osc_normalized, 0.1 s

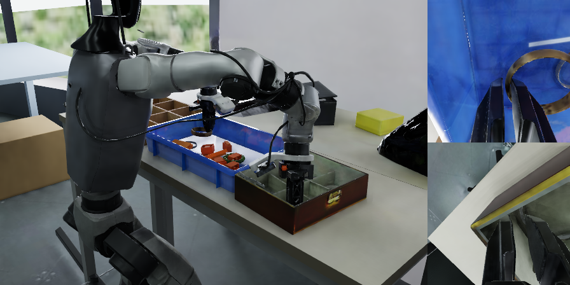R 178 -370 37, -22 -22 -95, 61 73 -31, 11. L 335 83 39, 1 1 -100, -100 -4 -1, 5. Camera -386 -800 454, 59 71 -37, 77 -64 0

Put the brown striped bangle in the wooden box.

[0.002, 0.000, 0.087, 0.000, 0.000, 0.000, 0.73, 0.001, 0.001, 0.076, 0.000, 0.000, 0.000, 1.00]
